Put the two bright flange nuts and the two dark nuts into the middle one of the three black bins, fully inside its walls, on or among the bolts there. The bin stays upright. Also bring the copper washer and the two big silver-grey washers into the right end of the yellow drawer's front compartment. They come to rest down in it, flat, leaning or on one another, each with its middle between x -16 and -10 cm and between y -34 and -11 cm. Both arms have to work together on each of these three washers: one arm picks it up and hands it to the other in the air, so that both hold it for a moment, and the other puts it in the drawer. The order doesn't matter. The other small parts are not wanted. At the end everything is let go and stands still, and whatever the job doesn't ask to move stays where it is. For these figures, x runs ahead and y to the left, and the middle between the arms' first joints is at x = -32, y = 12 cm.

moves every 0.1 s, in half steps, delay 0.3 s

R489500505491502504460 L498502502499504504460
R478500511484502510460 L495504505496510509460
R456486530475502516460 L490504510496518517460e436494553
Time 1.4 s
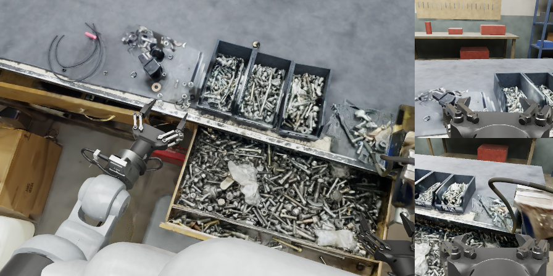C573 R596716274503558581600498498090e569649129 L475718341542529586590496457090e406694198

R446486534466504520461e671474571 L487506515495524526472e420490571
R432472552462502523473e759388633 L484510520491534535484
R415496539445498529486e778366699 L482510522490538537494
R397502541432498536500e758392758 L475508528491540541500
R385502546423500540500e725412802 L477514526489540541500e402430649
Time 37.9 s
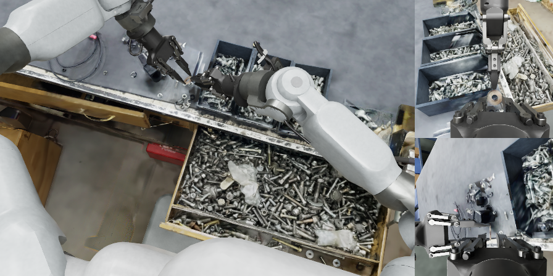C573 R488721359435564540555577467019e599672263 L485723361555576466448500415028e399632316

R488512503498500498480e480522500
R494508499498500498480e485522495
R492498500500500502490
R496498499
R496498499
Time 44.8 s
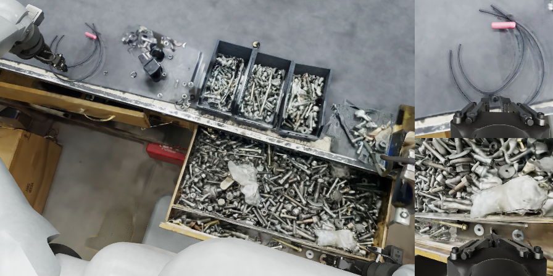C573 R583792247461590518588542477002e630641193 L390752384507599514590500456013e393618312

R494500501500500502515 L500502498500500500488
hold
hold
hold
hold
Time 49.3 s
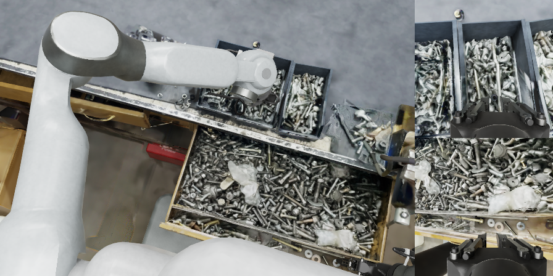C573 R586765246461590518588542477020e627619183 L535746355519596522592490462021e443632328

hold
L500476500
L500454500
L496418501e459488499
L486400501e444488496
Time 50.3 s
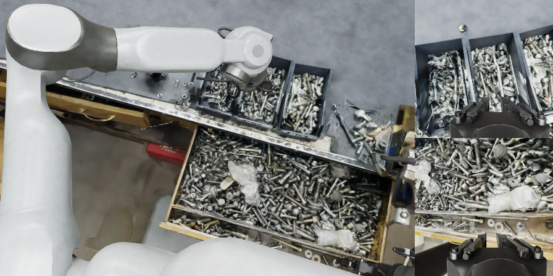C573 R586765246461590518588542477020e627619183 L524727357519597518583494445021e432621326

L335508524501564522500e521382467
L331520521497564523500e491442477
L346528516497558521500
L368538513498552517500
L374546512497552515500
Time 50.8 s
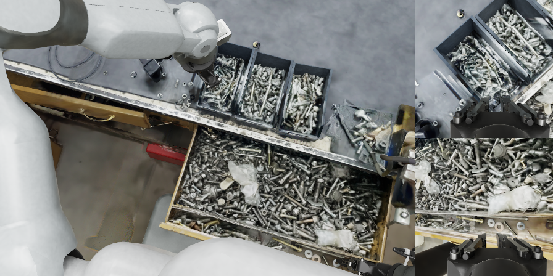C573 R586765246461590518588542477020e627619183 L492729359512599506540500409021e431596321

L397554508497542513500e516508507
L419560506496530511500e521520512
L457552501497516507500
L482546500
L498524500
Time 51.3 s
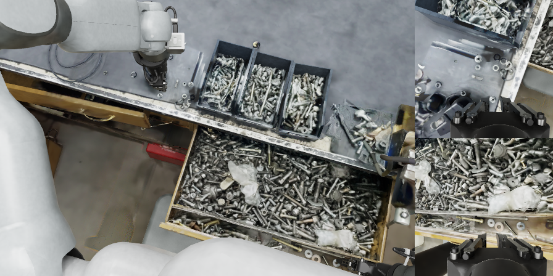C573 R586765246461590518588542477020e627619183 L464741362502600501498501400021e430596321

L502508500
L503500503
hold
hold
hold
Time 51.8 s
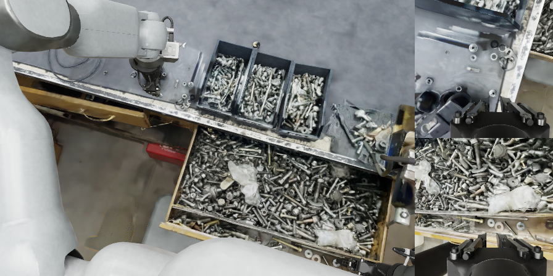C573 R586765246461590518588542477020e627619183 L462747362500600500497500400021e432600323

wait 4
L504512499
L506524499
L504526499
L502520500
L500510502
hold
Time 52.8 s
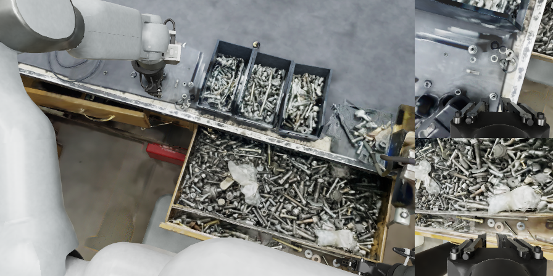C573 R586765246461590518588542477020e627619183 L463751362500600500497500400021e433602324

L500500502502500500479
L502502500500500500479
L502500498500498500487
L500500500500498500487
L498500500500500500487
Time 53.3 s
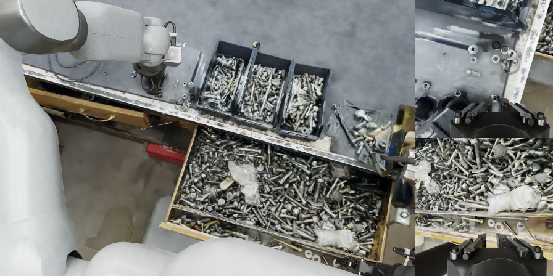C573 R586765246461590518588542477020e627619183 L463752362500600500497500400014e433604324

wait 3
L500478500
L500454500
L531434501504516499490
L559430499508530498490
L595432493509542496490
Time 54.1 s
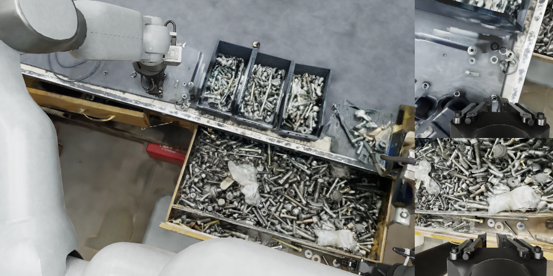C573 R586765246461590518588542477020e627619183 L463748362501600500497500400014e434600323

L609436492509550496490
L619446492509550496490e531478491
L621456494509548496490e522494497
L629472492507536494490
L631484491505528497490
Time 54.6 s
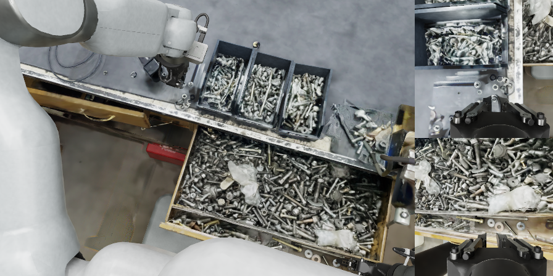C573 R586765246461590518588542477020e627619183 L485732362504600508460509409014e442590320

L630492494506526499490e548538514
L630494496505524497490e539552518
L634502493505522495490
L630504496505526497490
L587540497503516497490e536576516
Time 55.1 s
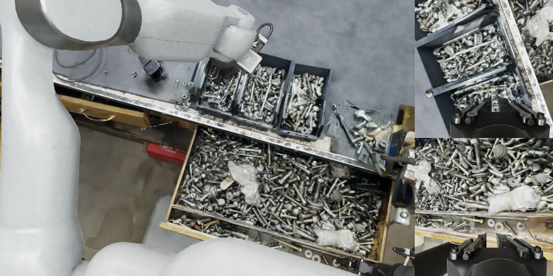C573 R586765246461590518588542477020e627619183 L517727360509599511437514424014e453596321

L544572505502504498490e504600528
L513578495
L509560496
L504542501e492552510
L500538500e484554510
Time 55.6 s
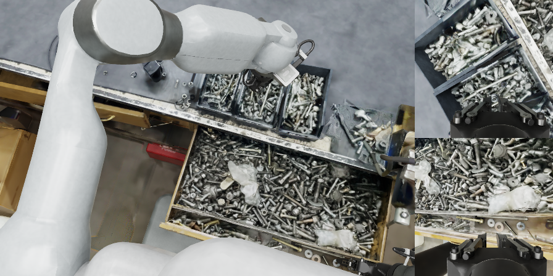C573 R586765246461590518588542477020e627619183 L536739359512599512429517432014e461611324

L503520497
L503506497
L502498502502500500514
L502500502502500500510
L502500500500500500507
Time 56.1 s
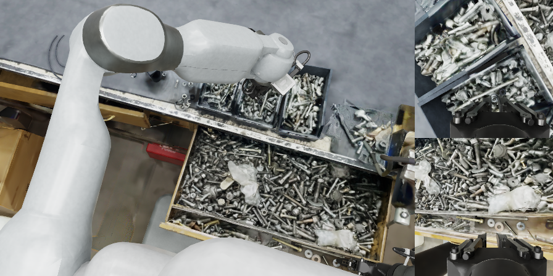C573 R586765246461590518588542477020e627619183 L536746359512598512428517432014e461620326

Le492512502
Le492512502
hold
hold
hold
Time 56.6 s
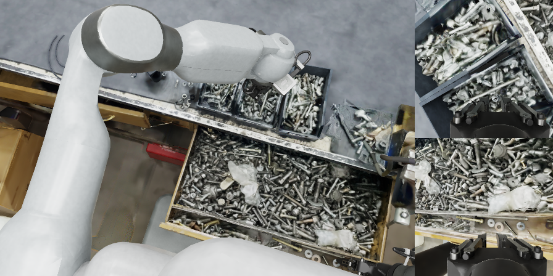C573 R586765246461590518588542477020e627619183 L536746359512598513428518432023e460621326

hold
L500476500
L500454500
L493418508
L484400510e449456501
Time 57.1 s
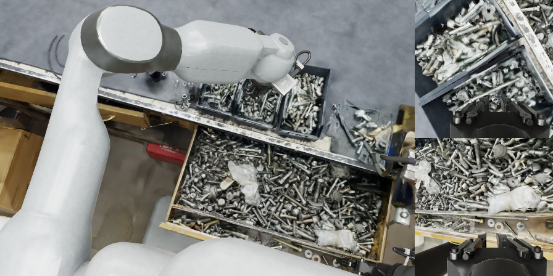C573 R586765246461590518588542477020e627619183 L536745359512599513429517432023e458620326

L446426533496474501500e429482505
L416464545492450500500
L389490555492444500500
L386498560492444500500
L385504562490444502500
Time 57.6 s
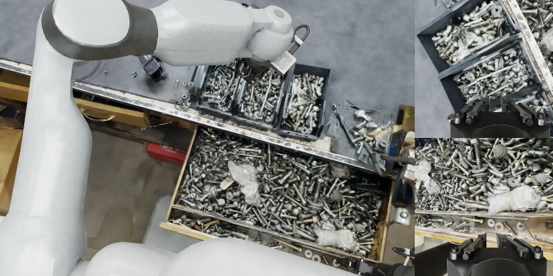C573 R586765246461590518588542477020e627619183 L525728365509599512442515420023e447614327

L387510562490444502500
L385520562492446502500
L384530560492446502500
L386540558492446502500
L386546560492448500500
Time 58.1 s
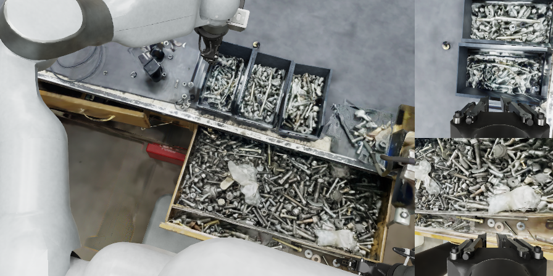C573 R586765246461590518588542477020e627619183 L496729381503600507488507401023e433618327

L400552555495458503500
L419558543495466503500e517542504
L459554519497482503500
L483546508
L500526500
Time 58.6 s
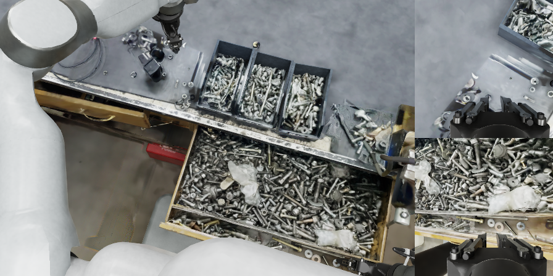C573 R586765246461590518588542477020e627619183 L471741393501600500529500404023e430625327

L502508500
hold
hold
hold
hold
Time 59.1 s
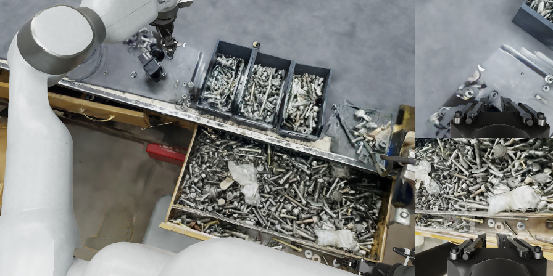C573 R586765246461590518588542477020e627619183 L469747394500600500532500405023e433631328

L502514500
L504530499
L502532498
L500524498
L500510502e509496502
L500504500e506492501
L494502501502502502477
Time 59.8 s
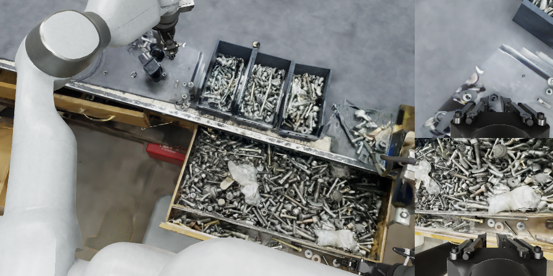C573 R586765246461590518588542477020e627619183 L470752394500600500532500405023e435633328

L496502501500500500477
L498500498500500500486
L496502499500500502485e506492501
L497502497500500500485e506492501
hold
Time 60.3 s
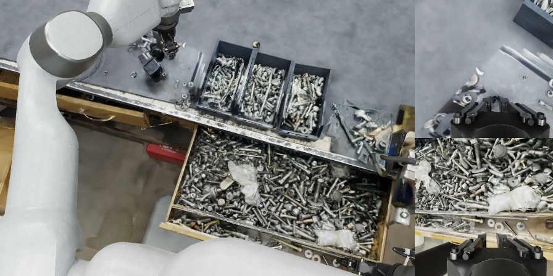C573 R586765246461590518588542477020e627619183 L470752395501600501531500405015e436633328

hold
hold
hold
hold
hold
hold
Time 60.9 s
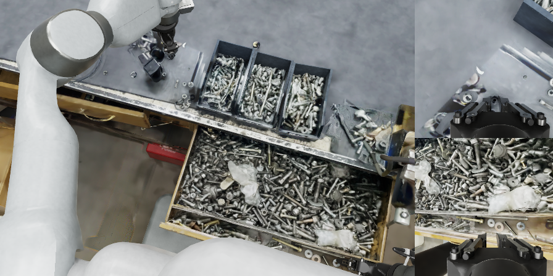C573 R586765246461590518588542477020e627619183 L470753394501600501532501405015e436632328

L500476500
L502454500
L533432491503484495490
L560428476504468489490
L581432459505460487490
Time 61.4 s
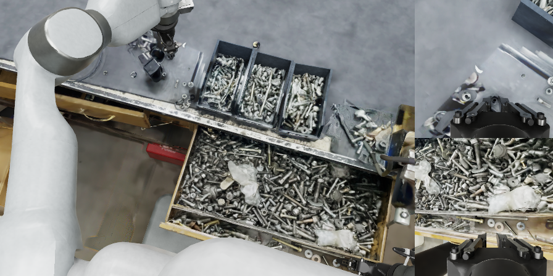C573 R586765246461590518588542477020e627619183 L470749394500600501532500405015e437626327

L586436454508452488490e565374477
L597442446508446488490e550396475
L608446441507444486490e525420476
L616460433505454487490e519450484
L624476430502470489490
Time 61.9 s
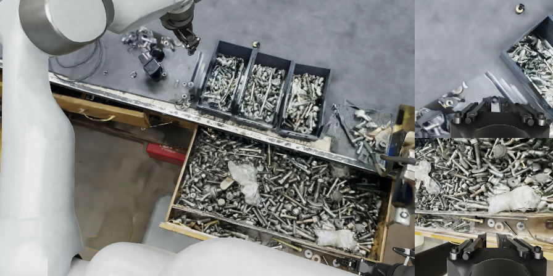C573 R586765246461590518588542477020e627619183 L491733387512599509565499424016e444606325

L627488435502476489490
L623492444504476491490e514524507
L618496443504476491490e503546516
L627502437501474485490
L588538454500484490490
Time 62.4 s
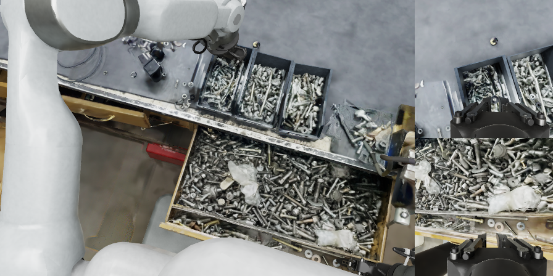C573 R586765246461590518588542477020e627619183 L519727373516597520587496450016e451600323

L553572470497494495490e502602520
L515574493e487602517
L513558495
L508540500
L504534501e484558503
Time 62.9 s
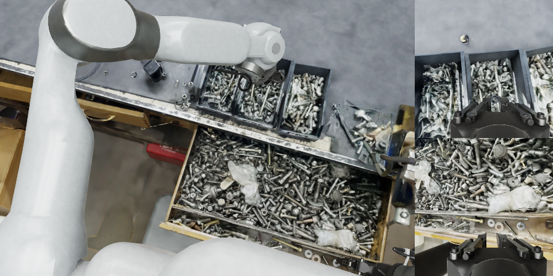C573 R586765246461590518588542477020e627619183 L537739363518596522592492462016e452617327

L502518502e480546502
L506506499
L509494504502500498514
L505496503502500498507
L504498501e488520501
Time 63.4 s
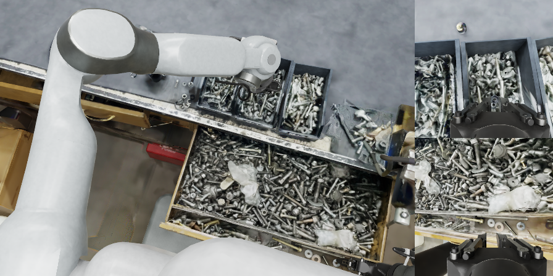C573 R586765246461590518588542477020e627619183 L537746363518596522592491462016e449629328

L504498501e488520501
L503500497
hold
hold
hold
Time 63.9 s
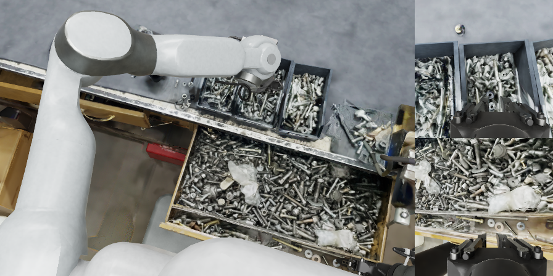C573 R586765246461590518588542477020e627619183 L538746364519596522592490462022e448631328

hold
hold
hold
hold
hold
L500476500
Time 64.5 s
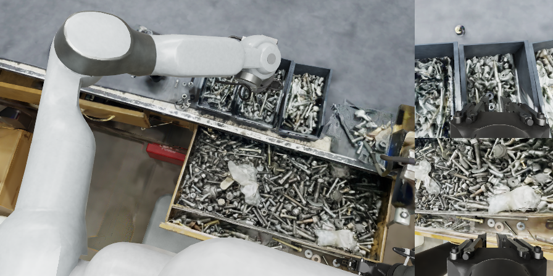C573 R586765246461590518588542477020e627619183 L538746364520595523592490462022e446630328

L500452500
L495418505e459486501
L484398503e443486500
L442426507504506499500
L402462510510512500500
L371492510511510502500
L370502504509510502500e379496470
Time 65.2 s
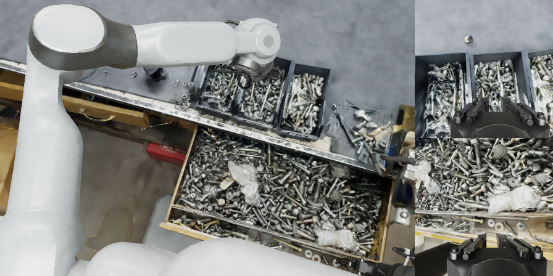C573 R586765246461590518588542477020e627619183 L532728365520595524591491460022e434627327

L374506503511512502500e383500462
L376508503511510502500
L384534495509510502500
L397558490506510501500
L438582489
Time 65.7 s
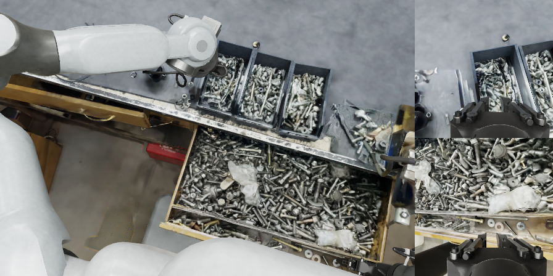C573 R586765246461590518588542477020e627619183 L498728369520592533587498451022e408625321

L473588498500500502500
L497566507
L499550506e526506515
L501524506e519496510
L497508503
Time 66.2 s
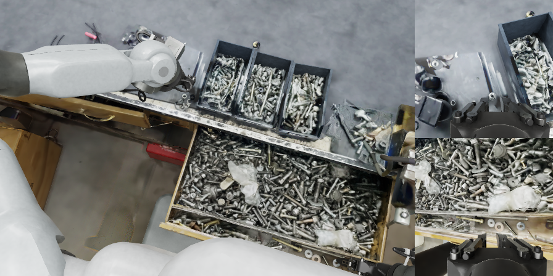C573 R586765246461590518588542477020e627619183 L484745369521591535585501448022e397629315

hold
hold
hold
hold
hold
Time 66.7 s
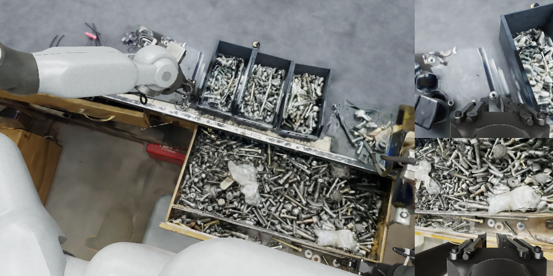C573 R586765246461590518588542477020e627619183 L485747370521591535585501448022e401630317

hold
L501512506
L503524512
L500526510
L499522506
L501512504
L498506500e507492503
L498502498500500500478e507488505
L498500500500500500478
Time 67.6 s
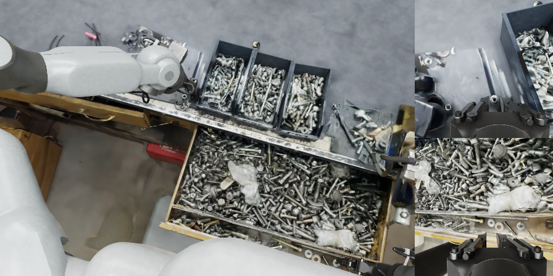C573 R586765246461590518588542477020e627619183 L486752372521591535585500448022e403632318

L500500500500500500487
L502500500500500500487
L502500500500500500487
hold
hold
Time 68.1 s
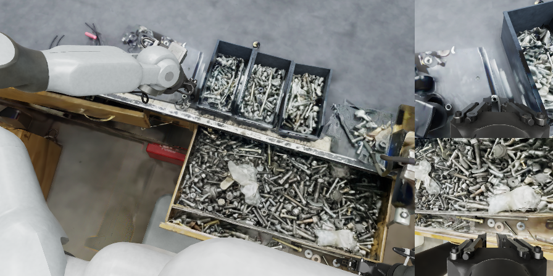C573 R586765246461590518588542477020e627619183 L485752372521591535585500448014e403629319

hold
L494480493
L490458484
L510428490496496499490
L534410495489492498490
L570400511489490494490
L591408513487488495490
L611440510491490498490
L623470508498494498490e602488537
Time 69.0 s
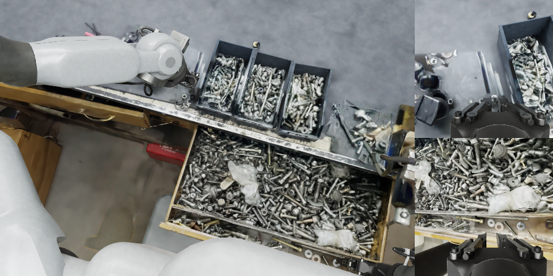C573 R586765246461590518588542477020e627619183 L490735369520594529588496453014e406624319

L624492497496496499490
L622496497496496499490
L621500500496494499490
L618504498496494499490
L578540501e566570504
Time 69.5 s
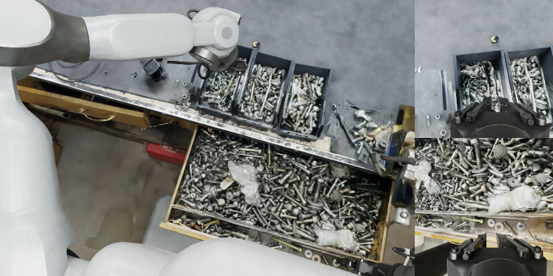C573 R586765246461590518588542477020e627619183 L522727368520595524591492459014e427622326

L540572505e534588498
L508582500
L506560499
L499542504
L496540501
